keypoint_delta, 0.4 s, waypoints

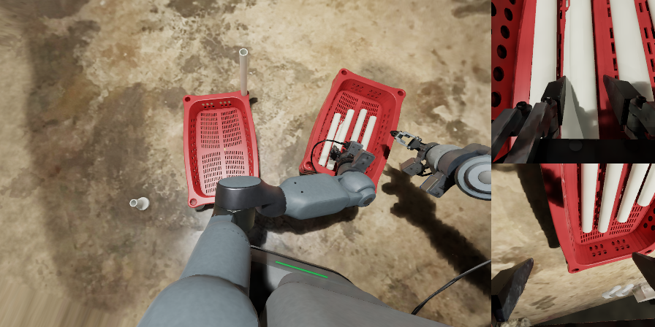R 527 680 242, 8 80 59, -90 -20 40, 100. L 375 825 252, 21 74 64, 91 8 -40, 39. Camera 903, 0 97 22, 100 0 0

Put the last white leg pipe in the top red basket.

R500500500504501498496499502 L501483499504500498496499502
